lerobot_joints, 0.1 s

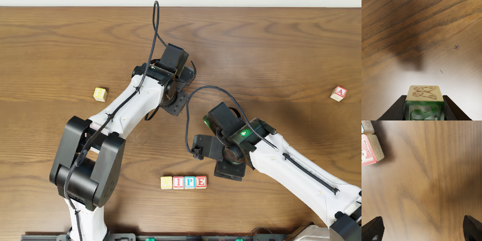R joints 38 89 56 -52 0 -41, 220 -85 89, 7 4 -100, 98 -21 6, 69. L joints -26 115 82 -44 2 8, 386 60 70, 20 -13 -97, -55 -84 0, 30. Camera 38 36 920, 33 0 -95, 0 -100 0
{"right_j1.pos": 37.7, "right_j2.pos": 89.0, "right_j3.pos": 55.9, "right_j4.pos": -52.1, "right_j5.pos": 0.2, "right_j6.pos": -40.8, "right_grip.pos": 77, "left_j1.pos": -26.4, "left_j2.pos": 115.0, "left_j3.pos": 82.5, "left_j4.pos": -43.8, "left_j5.pos": 2.3, "left_j6.pos": 8.4, "left_grip.pos": 33}

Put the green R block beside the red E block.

{"right_j1.pos": 31.4, "right_j2.pos": 86.1, "right_j3.pos": 54.4, "right_j4.pos": -53.3, "right_j5.pos": -1.3, "right_j6.pos": -44.9, "right_grip.pos": 78, "left_j1.pos": -29.2, "left_j2.pos": 108.0, "left_j3.pos": 76.1, "left_j4.pos": -42.2, "left_j5.pos": 4.5, "left_j6.pos": 15.3, "left_grip.pos": 21}
